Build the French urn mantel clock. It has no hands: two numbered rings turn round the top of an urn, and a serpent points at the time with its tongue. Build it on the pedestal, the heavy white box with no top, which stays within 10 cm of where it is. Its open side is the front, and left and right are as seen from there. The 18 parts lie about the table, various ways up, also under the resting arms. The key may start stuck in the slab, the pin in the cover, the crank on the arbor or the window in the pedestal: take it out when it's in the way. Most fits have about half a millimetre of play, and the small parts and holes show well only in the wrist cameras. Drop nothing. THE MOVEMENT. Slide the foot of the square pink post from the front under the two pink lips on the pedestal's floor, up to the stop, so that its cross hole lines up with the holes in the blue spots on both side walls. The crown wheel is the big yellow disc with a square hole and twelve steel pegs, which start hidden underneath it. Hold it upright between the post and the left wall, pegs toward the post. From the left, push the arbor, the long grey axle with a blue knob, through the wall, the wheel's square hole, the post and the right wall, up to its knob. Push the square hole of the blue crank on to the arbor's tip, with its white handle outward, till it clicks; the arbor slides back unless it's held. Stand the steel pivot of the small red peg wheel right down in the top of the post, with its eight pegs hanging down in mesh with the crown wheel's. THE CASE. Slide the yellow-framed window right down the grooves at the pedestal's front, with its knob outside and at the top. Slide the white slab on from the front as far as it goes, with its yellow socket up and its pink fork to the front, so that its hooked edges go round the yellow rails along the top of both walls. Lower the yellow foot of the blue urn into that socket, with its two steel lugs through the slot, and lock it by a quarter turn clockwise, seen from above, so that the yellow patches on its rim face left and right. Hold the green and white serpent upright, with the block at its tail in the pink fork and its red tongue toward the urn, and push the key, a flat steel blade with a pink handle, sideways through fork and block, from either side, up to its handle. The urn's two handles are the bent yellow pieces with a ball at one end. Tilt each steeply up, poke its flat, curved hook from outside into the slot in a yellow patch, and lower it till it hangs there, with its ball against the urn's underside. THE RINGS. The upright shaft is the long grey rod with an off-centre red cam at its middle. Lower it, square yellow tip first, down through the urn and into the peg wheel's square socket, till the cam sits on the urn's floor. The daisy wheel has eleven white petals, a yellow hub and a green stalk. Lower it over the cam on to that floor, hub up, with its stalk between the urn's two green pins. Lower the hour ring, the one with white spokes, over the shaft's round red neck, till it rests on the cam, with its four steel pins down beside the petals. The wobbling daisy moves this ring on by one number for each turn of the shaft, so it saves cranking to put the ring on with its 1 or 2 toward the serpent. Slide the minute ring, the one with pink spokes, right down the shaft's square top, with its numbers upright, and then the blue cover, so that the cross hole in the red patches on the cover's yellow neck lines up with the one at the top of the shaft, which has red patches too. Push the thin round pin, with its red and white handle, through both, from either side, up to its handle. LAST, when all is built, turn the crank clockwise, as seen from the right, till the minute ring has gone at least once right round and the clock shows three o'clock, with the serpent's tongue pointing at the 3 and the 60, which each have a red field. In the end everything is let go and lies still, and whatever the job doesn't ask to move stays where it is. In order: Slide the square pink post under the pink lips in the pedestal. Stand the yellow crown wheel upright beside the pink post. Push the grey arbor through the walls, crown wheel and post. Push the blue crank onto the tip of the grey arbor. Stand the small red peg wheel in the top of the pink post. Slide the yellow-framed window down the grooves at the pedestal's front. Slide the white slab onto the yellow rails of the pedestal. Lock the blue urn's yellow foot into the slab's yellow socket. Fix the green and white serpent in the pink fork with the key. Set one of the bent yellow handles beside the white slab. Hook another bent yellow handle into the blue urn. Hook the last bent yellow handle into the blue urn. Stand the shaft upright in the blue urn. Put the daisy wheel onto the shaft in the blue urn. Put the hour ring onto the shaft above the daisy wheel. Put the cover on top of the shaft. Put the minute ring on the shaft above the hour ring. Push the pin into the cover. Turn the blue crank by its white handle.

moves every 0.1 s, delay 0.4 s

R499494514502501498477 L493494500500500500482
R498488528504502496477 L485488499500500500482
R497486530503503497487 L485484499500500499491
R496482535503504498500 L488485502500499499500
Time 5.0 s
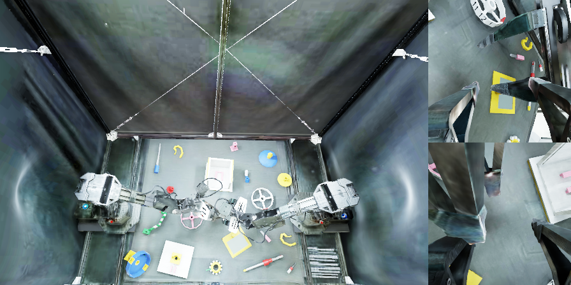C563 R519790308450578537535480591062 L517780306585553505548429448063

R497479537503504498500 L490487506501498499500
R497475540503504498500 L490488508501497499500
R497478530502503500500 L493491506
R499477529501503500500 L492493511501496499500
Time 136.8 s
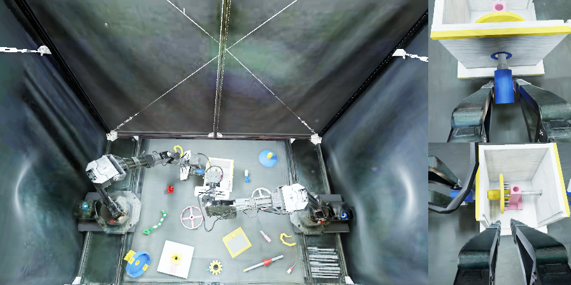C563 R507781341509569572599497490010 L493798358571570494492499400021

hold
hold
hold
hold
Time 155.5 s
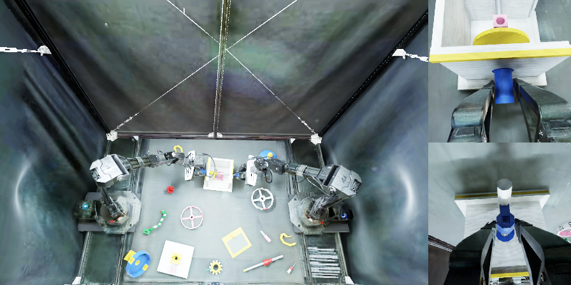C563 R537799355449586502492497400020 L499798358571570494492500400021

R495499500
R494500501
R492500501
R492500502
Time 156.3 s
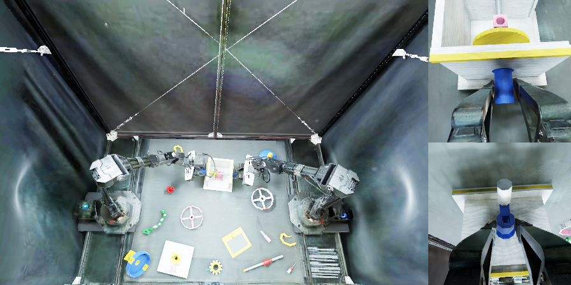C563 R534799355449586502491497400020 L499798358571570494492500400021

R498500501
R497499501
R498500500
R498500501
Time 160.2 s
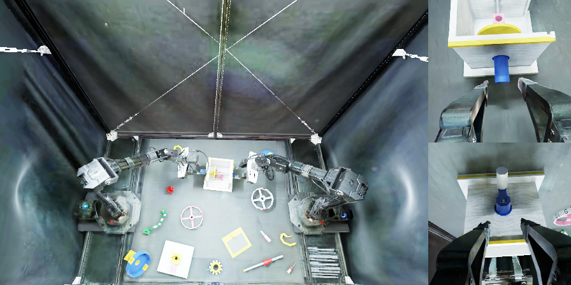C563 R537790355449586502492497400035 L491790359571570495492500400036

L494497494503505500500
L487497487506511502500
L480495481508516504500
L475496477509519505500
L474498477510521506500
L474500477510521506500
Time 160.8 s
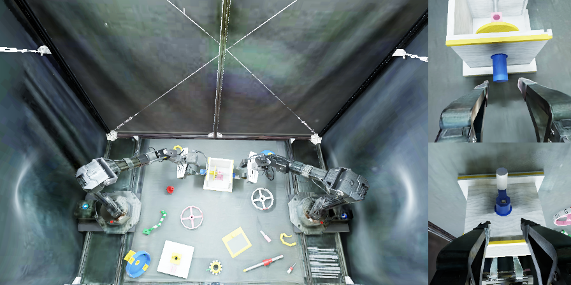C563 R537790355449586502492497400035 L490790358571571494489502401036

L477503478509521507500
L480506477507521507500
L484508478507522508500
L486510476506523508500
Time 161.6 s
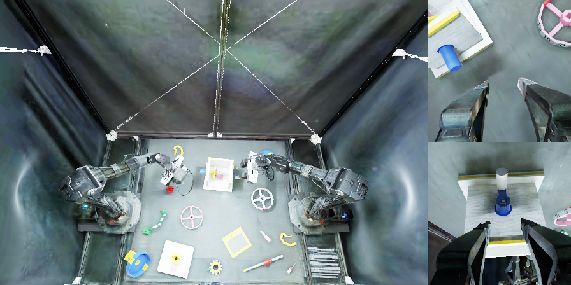C563 R537790355449586502492497400035 L474789343554582481445517418036

L493509485505523509500
L494510487505523509500
L494510489505523509500
L494510489505523509500
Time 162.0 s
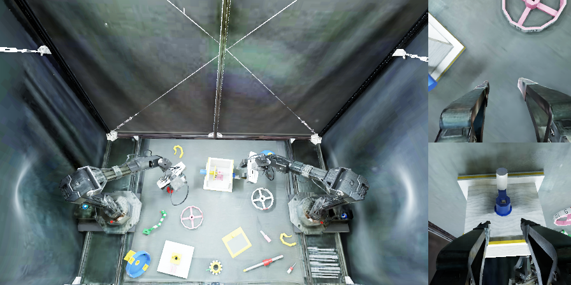C563 R537790355449586502492497400035 L470792336540588474424516437036

L494509491505522509500
L494509492505522509500
L493508493506523509500
L494507494506523509500
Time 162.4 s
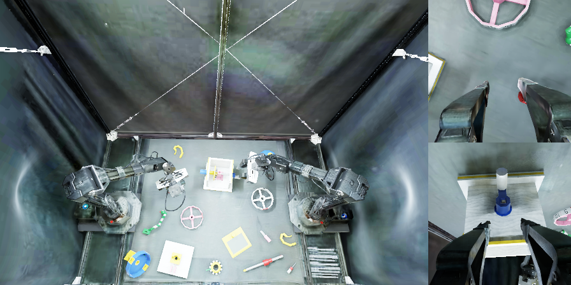C563 R537790355449586502492497400035 L466795331523593472409511459036

L494507496506523510500
L495506498506523510500
L495505499506523510500
L495505500506522510500
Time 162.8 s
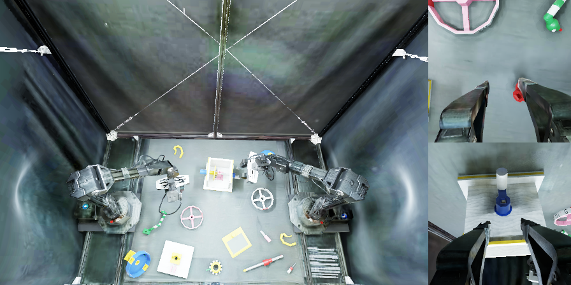C563 R537790355449586502492497400035 L463797329509596474402504481036

L496504501507522510500
L497503502507522510500
L498501503507522510500
L499501504508522510500
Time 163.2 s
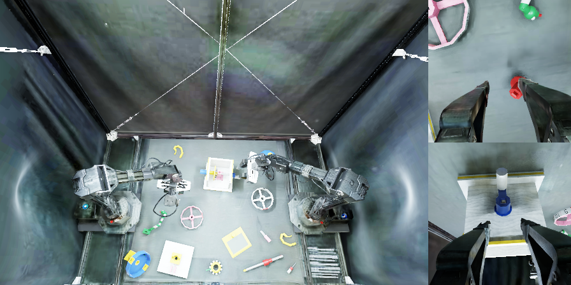C563 R537790355449586502492497400035 L460799328490598482401492509036

L500499505508522511500
L501499505508522511500
L502497506508522511500
L504496507509522511500
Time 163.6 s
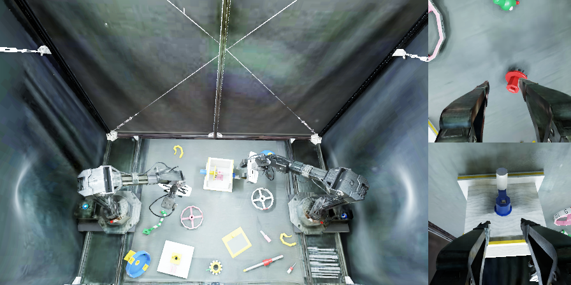C563 R537790355449586502492497400035 L457799329477597494407480532036

L507495507510521510500
L508494507510521510500
L506496504507515507500
L504499502503508504500
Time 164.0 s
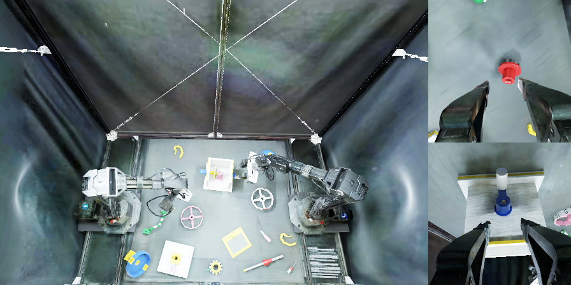C563 R537790355449586502492497400035 L457798331466593510421465550036

L503501501501504503500
L503501500501503502500
L502502500
L502502500
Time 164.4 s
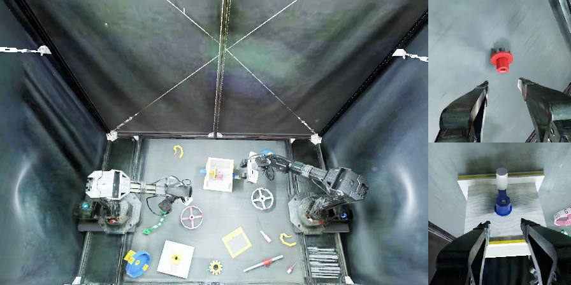C563 R537790355449586502492497400035 L458796333461589525434454560036

L502501499
hold
hold
hold
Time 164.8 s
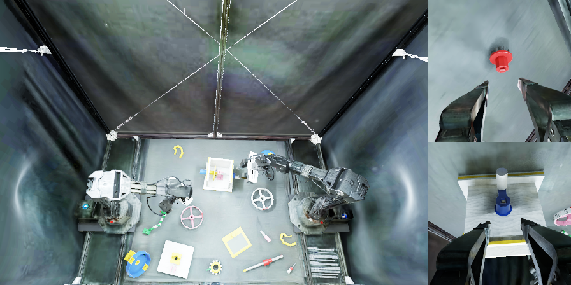C563 R537790355449586502492497400035 L458796334461588527436453560036

hold
hold
L495509504500498500500
L491517506500496499500
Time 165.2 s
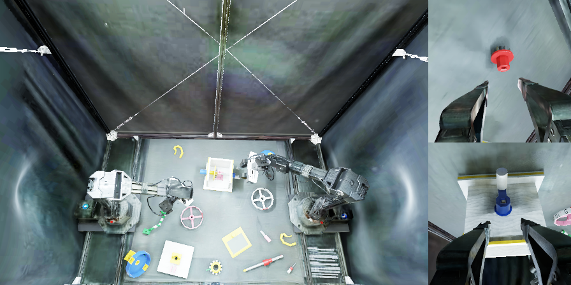C563 R537790355449586502492497400035 L458796333460588528437452561036

L488519507500496500500
L487517508500496500500
L488515507500496500500
L488514506500496501500
L489512505500496501500
L490511505
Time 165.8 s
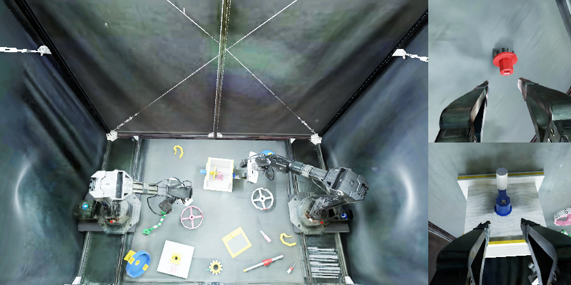C563 R537790355449586502492497400035 L457800335461588527436453561036

L491510505
L491509505
L491508504
L491508504
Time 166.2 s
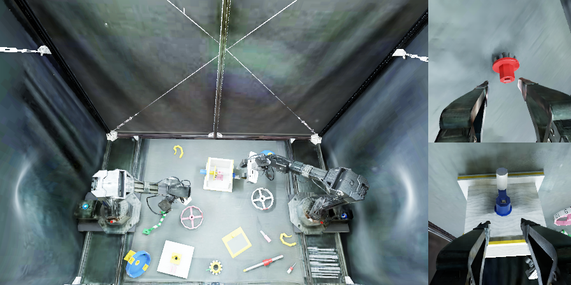C563 R537790355449586502492497400035 L455804336461588526435454560036

L492506503
L493504503
L493503502500498501492
L494502502500498501492
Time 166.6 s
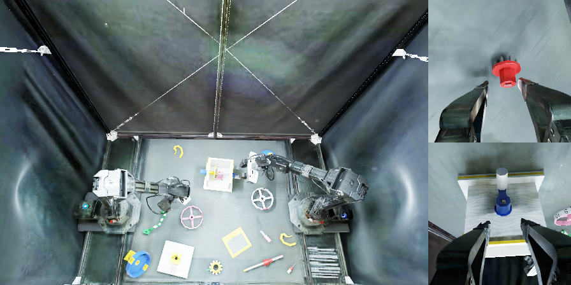C563 R537790355449586502492497400035 L454806337461588526434454560036

L494502502
L494502502
L495502501
L497501501
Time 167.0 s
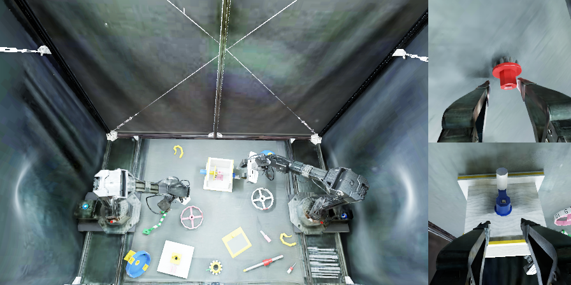C563 R537790355449586502492497400035 L454807337461588526434454560031

L499500500500500500480
L500500500500500500480
L500500500500500500489
L500500501500500500489
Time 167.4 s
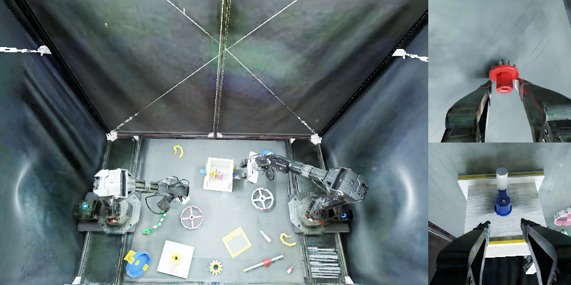C563 R537790355449586502492497400035 L453808337460588526434453559028

L500500500500500500489
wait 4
L504486501500500499490
L509470502500500497490
L526462505500502490490
L541462507500503485490
L545467507500503483490
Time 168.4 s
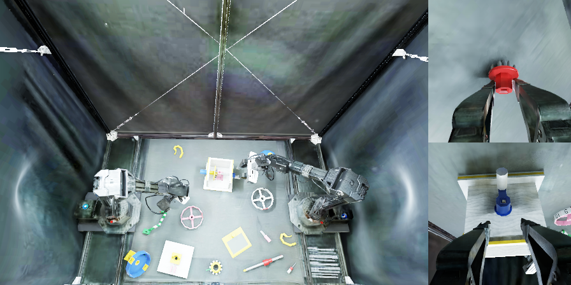C563 R537790355449586502492497400035 L452807337460588525434453558020

L544471507500503483490
L543473508500504483490
L548469509501504481490
L554463511501504479490
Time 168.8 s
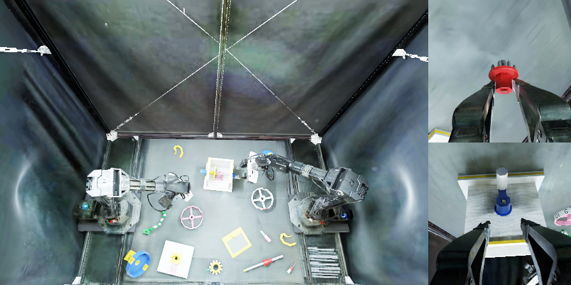C563 R537790355449586502492497400035 L460798339468591526431459559020

L557458512502505477490
L557456513503506476490
L558456513503507476490
L558456515503507476490
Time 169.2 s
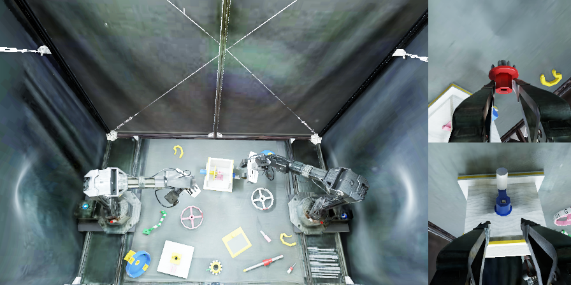C563 R537790355449586502492497400035 L472791342483595527427470562020

L554468516503508480490
L549482516503508483490
L542491514503507487490
L528492510502505491490
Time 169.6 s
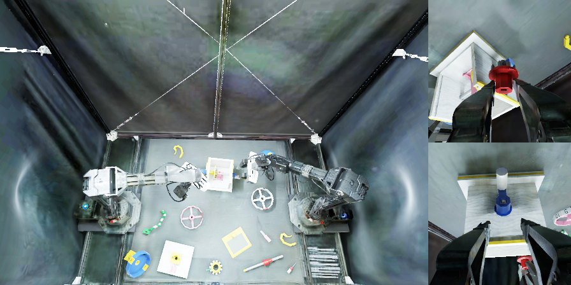C563 R537790355449586502492497400035 L490781346508595529426486566020

L522497507501504493490
L519502506501504494490
L518503507501504495490
L516502506501504496490
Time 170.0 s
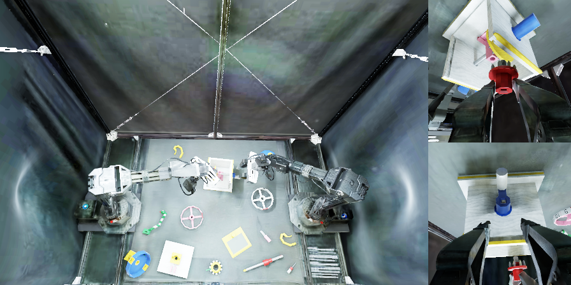C563 R537790355449586502492497400035 L506775352529590531431498572020

L514500505501503496490
L513498504501502496490
L512496504502502496490
L511496504501502496490
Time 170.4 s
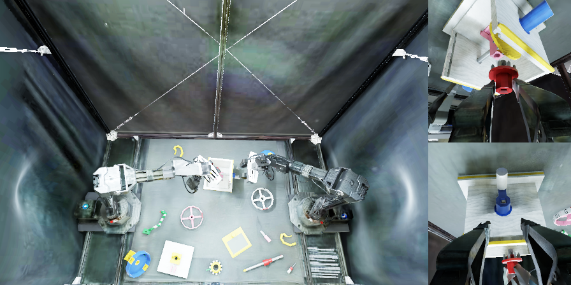C563 R537790355449586502492497400035 L510779354533589530434499575020

L512496504501502496490
L512495504501502496490
L510493503501502496490
L508491501501501496490
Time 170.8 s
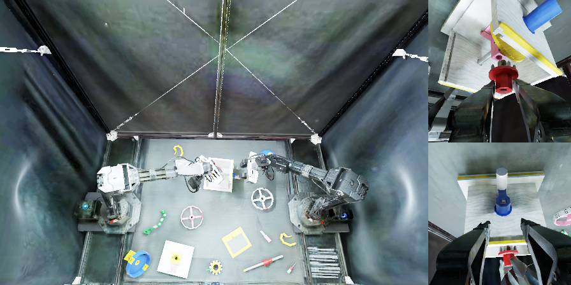C563 R537790355449586502492497400035 L512782355535589529436500577020

L508489501501501496490
L506490501501500497490
L506491500
L506490501
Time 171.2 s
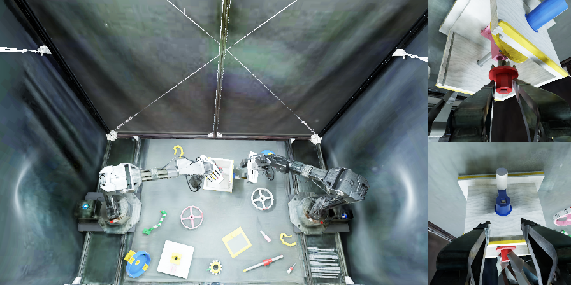C563 R537790355449586502492497400035 L514784356536589529437500578020

L505492499
L503494500
L503495499
L502496499
L501497499
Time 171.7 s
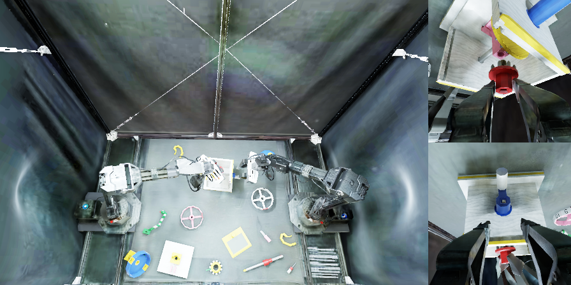C563 R537790355449586502492497400035 L515783357537588529437501578020

L501498499
L501498499
hold
L501498499
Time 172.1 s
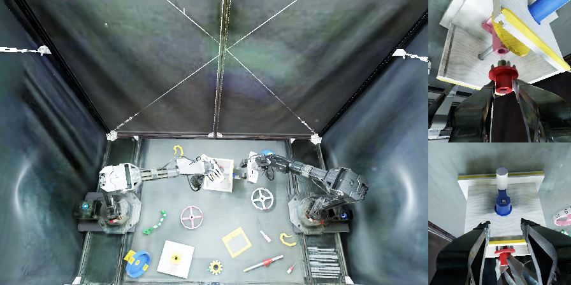C563 R537790355449586502492497400035 L515782357538587530437501578020

L500498500
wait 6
L500503499499500501490
L500506499498500501490
L500509500
L499511501498500502490
L499514502497501503490
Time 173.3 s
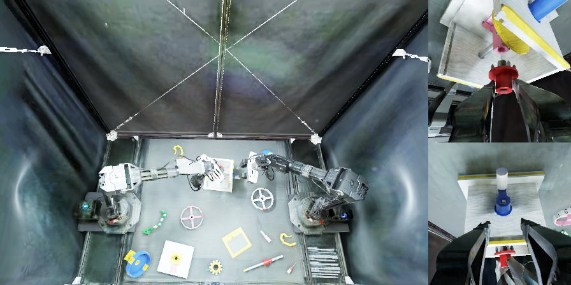C563 R537790355449586502492497400035 L515781357538587530437501577020

L499515502497500503490
L498513504498499503490
L497511505
L498510505
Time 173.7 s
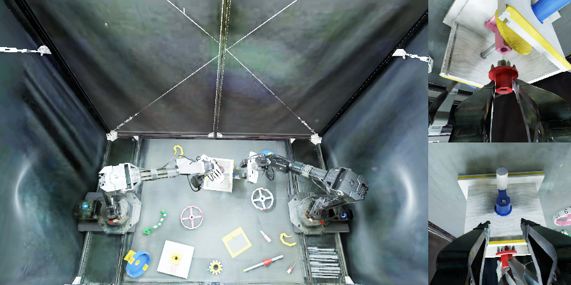C563 R537790355449586502492497400035 L516781356539588528437503578020

L497510505
L497510505
L498508504
L499505502
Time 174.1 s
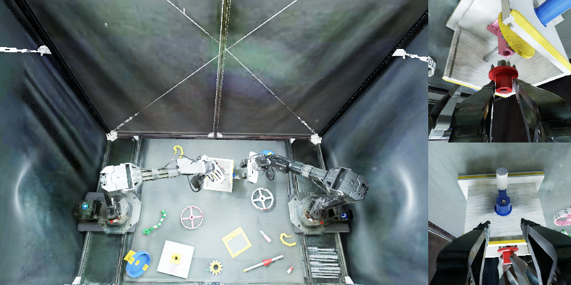C563 R537790355449586502492497400035 L516782355538588527437504578020

L499502501
hold
hold
hold
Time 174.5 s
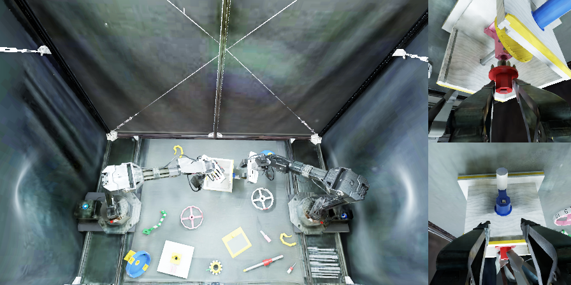C563 R537790355449586502492497400035 L516785356537589527437503577020

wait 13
L499502500
hold
L500502501
L500502500
L500503500
L500504500
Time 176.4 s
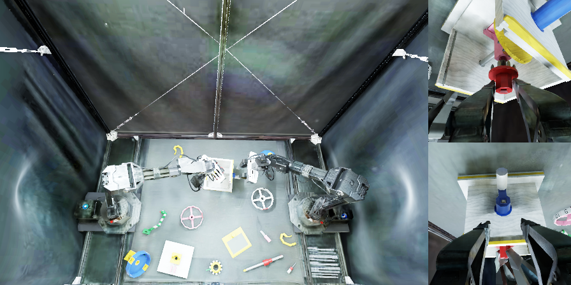C563 R537790355449586502492497400035 L515785357537589526437503577020

L499505500
L499505500
L499505500
L500505501
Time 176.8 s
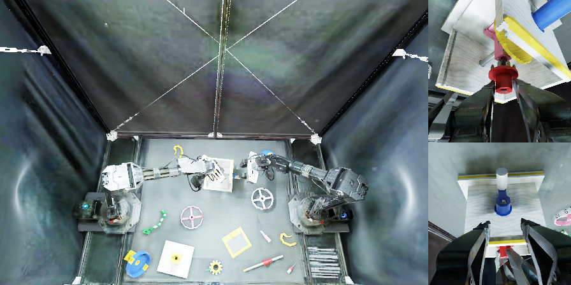C563 R537790355449586502492497400035 L516785357537589526437503577020

L500505501
L500505500
L499505500
L500506501
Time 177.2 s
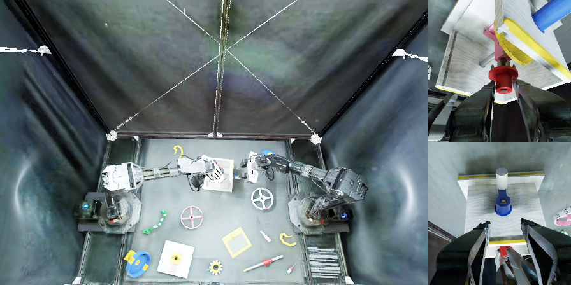C563 R537790355449586502492497400035 L516786357537589526437503578020

L500506500
L500507500
L499509500
L499510499
L498512500
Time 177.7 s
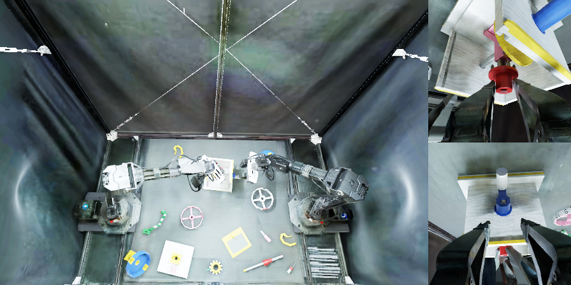C563 R537790355449586502492497400035 L516786357537589526437503578020

L499513499
L498512498
L498512498
L498512497
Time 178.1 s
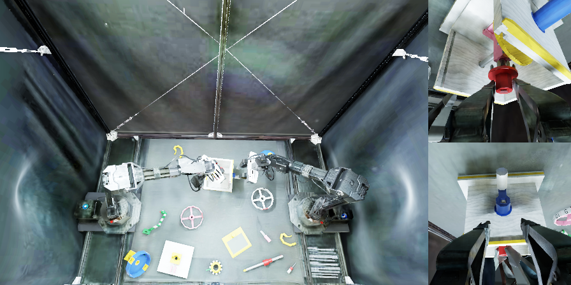C563 R537790355449586502492497400035 L516786357538589527437503578020

L498513497
L498512497
L498512497
L498512497
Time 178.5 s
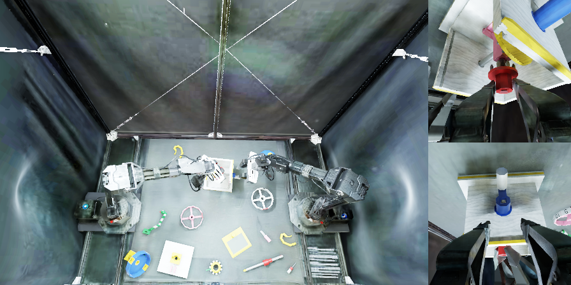C563 R537790355449586502492497400035 L516786357538588527437503578019

L498512498
L498512497
L498512497
L498511498
L498512498
L498512497
L498512498
L498512497
L498509498
L498506498
L499503498
L500499498
L501495499
L502492499
L502494498
L502494498
L502495498
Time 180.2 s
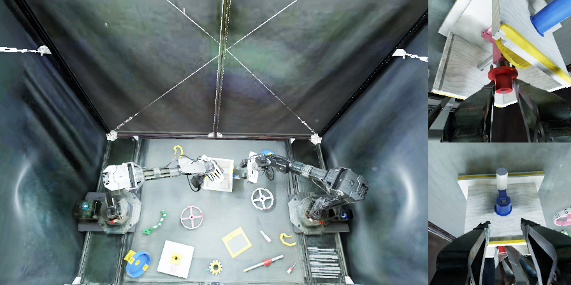C563 R537790355449586502492497400035 L515787357537589527437503577019

L502495498
L503495498
L502495499
L502496499
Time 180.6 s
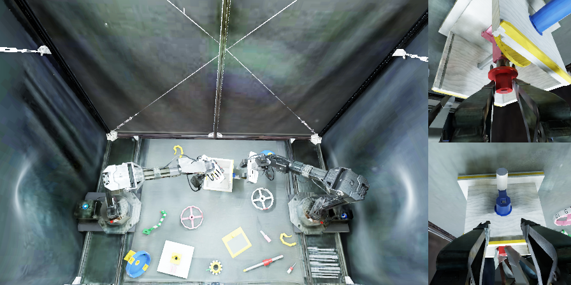C563 R537790355449586502492497400035 L515786357536590526436503577019

L502496499
L502496499
L502496499
L502497500
L501498499
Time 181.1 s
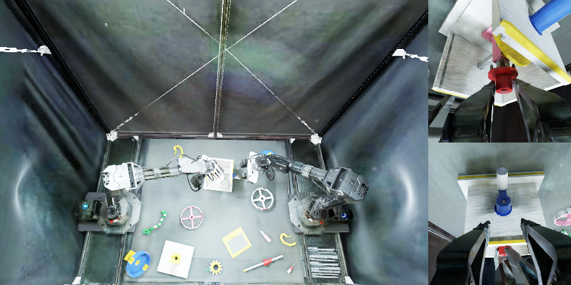C563 R537790355449586502492497400035 L515786357536590526436503577019

hold
hold
hold
hold
L501500499501501499490
